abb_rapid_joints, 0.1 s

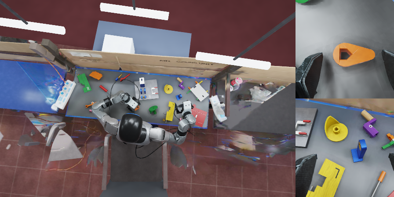R joints 1 -45 -49 -39 7 81 74, 232 -285 153, 74 30 -61, 35 -94 -5, 82. L joints -42 56 -56 -15 -16 9 -67, 161 30 16, -36 -61 -70, -86 50 0, 67. Camera 55 -72 1270, 15 2 -99, 15 -99 0
T_ROB_R: MoveAbsJ [1.2,-44.5,-48.6,-38.7,6.7,81.2,74.4], vmax, fine, tool0;
T_ROB_R: g_MoveTo 82.2;
T_ROB_L: MoveAbsJ [-41.9,56.2,-56.3,-15.5,-16.4,9.4,-67.2], vmax, fine, tool0;
T_ROB_L: g_MoveTo 67.0;

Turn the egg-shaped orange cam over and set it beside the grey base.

T_ROB_L: MoveAbsJ [-41.2,55.5,-57.2,-15.7,-15.4,9.4,-66.5], vmax, fine, tool0;
T_ROB_L: g_MoveTo 27.5;
